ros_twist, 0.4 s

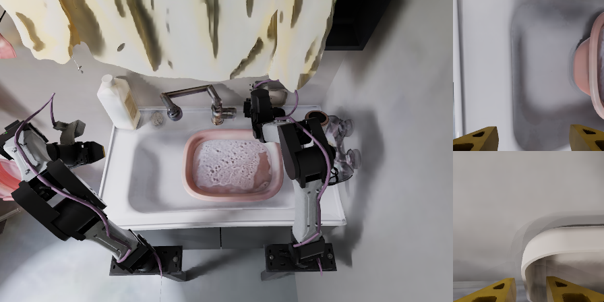R 554 -127 68, 88 2 -47, 2 -100 0, 19. L 284 381 152, 39 -44 -81, 1 -88 48, 46. Camera -106 3 907, 47 -2 -88, -2 -100 1

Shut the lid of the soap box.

right_twist: {linear: {x: -0.001, y: 0.001, z: -0.001}, angular: {x: 0.01, y: 0.00, z: 0.00}}
right_gripper: {position: 0.010}
left_twist: {linear: {x: 0.000, y: 0.000, z: 0.000}, angular: {x: 0.00, y: 0.00, z: 0.00}}
left_gripper: {position: 0.045}
